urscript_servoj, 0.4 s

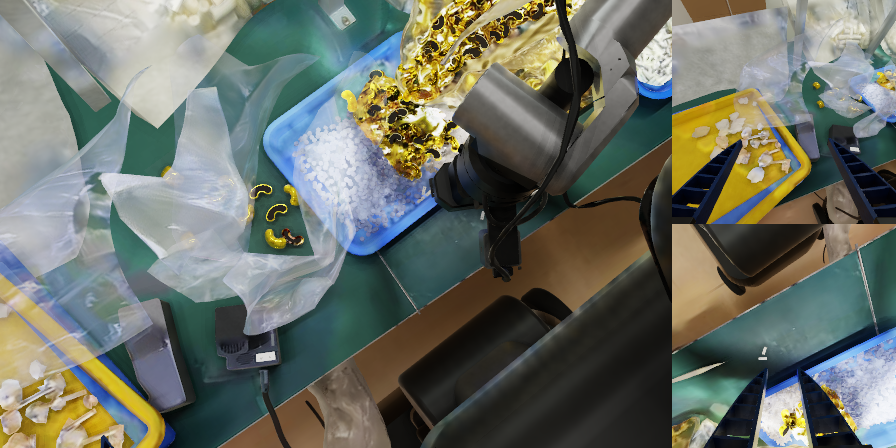R joints -71 -48 98 -124 127 -69 43, 210 -124 46, -1 -1 -100, 52 86 -1, 34. L joints 32 23 56 -124 -87 -78 -36, 240 415 241, 76 -31 -57, -37 -93 2, 102. Camera 154 144 895, 16 -13 -98, -62 -79 0
servoj([-1.2399, -0.8370, 1.7134, -2.1566, 2.2186, -1.2014, 0.7487]) # right
rq_move(169) # right
servoj([0.5531, 0.4099, 0.9832, -2.1575, -1.5128, -1.3560, -0.6367]) # left
rq_move(0) # left

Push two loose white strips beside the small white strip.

servoj([-1.3330, -0.7833, 1.7315, -2.0297, 2.1174, -1.1210, 0.3305]) # right
rq_move(168) # right
